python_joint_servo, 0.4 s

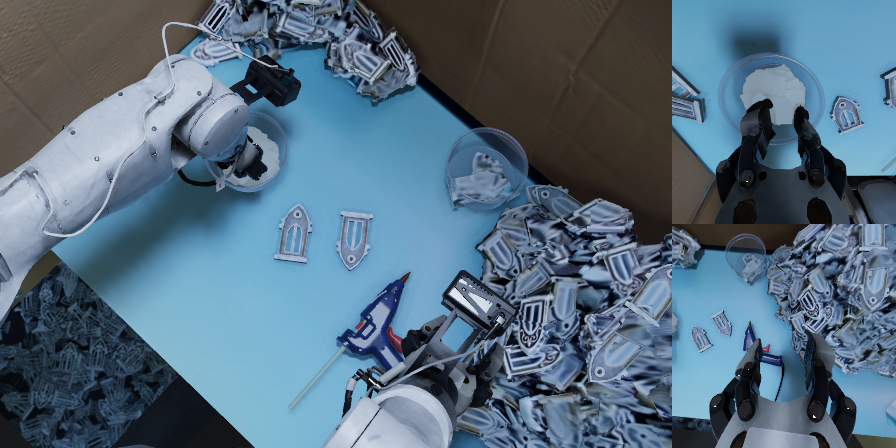R joints -92 -98 56 -123 -129 36 80, 379 -106 171, 69 -20 -70, -27 -96 0, 59. L joints 30 -61 -27 -59 29 4 -67, 530 245 41, 17 -6 -98, -34 -94 0, 28. Camera 202 -20 1022, 28 11 -95, 37 -93 0
right.servo_j([-1.609, -1.713, 0.976, -2.150, -2.243, 0.635, 1.400])
right.gripper.move(0.059)
left.servo_j([0.516, -1.067, -0.476, -1.033, 0.500, 0.072, -1.178])
left.gripper.move(0.028)

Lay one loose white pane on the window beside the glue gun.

right.gripper.move(0.060)
left.servo_j([0.520, -1.076, -0.472, -1.021, 0.503, 0.067, -1.168])
